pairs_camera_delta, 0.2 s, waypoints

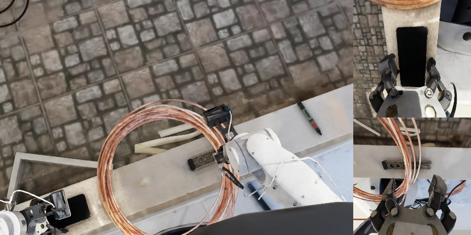R 146 87 1119, -7 5 100, 92 -38 9, 91. L -322 269 1154, 46 3 89, 34 92 -20, 78. Camera 1203, 0 -25 -97

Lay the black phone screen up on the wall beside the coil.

R: position x=+0 y=+0 z=+0 grip=-1 | L: position x=+0 y=+1 z=+6 rotation rx=+0.2 ry=+0.1 rz=-0.1 grip=-18
